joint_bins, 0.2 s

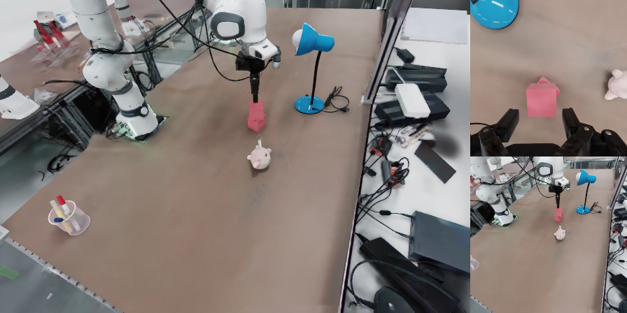R joints 12 11 6 -120 -1 130 0, 538 178 168, -2 0 -100, 34 -94 0, 64. Camera 872 -603 745, -35 57 -74, 90 41 -12

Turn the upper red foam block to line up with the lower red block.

128 128 128 128 128 128 128 255
